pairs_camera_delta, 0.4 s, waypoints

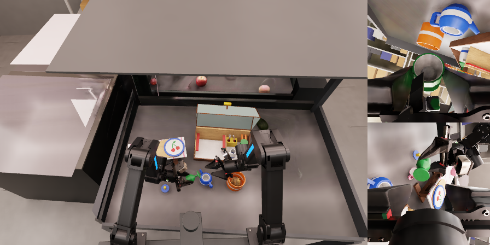R 129 234 1044, -84 26 48, -52 -64 -56, 63. L 31 287 1095, 91 20 37, -19 -59 78, 40. Camera 1219, -2 -57 -82

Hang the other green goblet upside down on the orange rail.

R: position x=-1 y=+1 z=-1 rotation rx=-0.1 ry=-0.6 rz=-0.1 grip=+1 | L: position x=+4 y=-12 z=-14 rotation rx=+0.2 ry=+3.6 rz=-1.1 grip=-13
